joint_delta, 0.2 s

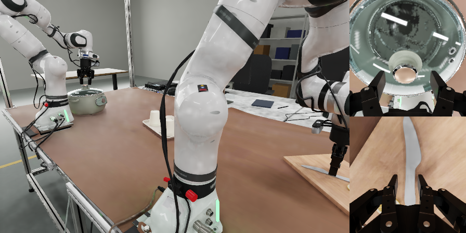R joints -47 24 19 -126 -15 147 -109, 494 -780 41, -1 -1 -100, 100 3 -1, 38. L joints 1 -40 28 -162 18 113 -9, 235 660 206, -18 -9 -98, 36 -93 2, 70. Camera -379 -819 469, 68 66 -33, 70 -72 0

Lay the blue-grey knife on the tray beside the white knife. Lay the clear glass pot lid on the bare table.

R504514496502496513507499 L500529509500506521505501
